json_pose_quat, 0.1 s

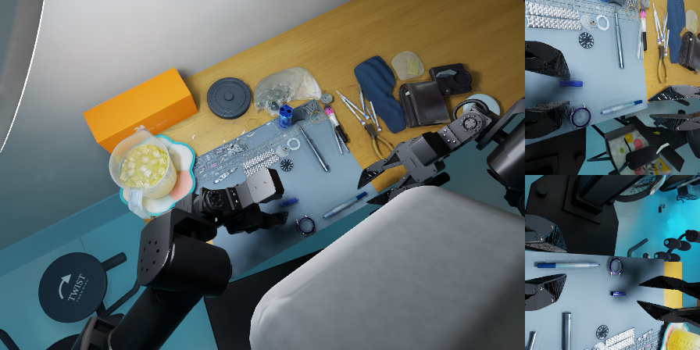R 247 -213 65, -12 64 -76, 98 17 0, 30. L 283 -26 60, -1 -64 -77, -100 -1 2, 32. Camera 159 60 808, 26 -9 -96, -33 -94 0
{"right": {"position": [0.247, -0.213, 0.065], "rotation": [0.266, -0.603, -0.719, -0.221], "gripper": 0.030}, "left": {"position": [0.283, -0.026, 0.060], "rotation": [0.245, 0.670, -0.661, 0.233], "gripper": 0.032}}

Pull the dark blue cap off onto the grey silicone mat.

{"right": {"position": [0.253, -0.234, 0.096], "rotation": [0.261, -0.603, -0.721, -0.221], "gripper": 0.046}, "left": {"position": [0.285, -0.007, 0.094], "rotation": [0.240, 0.666, -0.663, 0.242], "gripper": 0.047}}
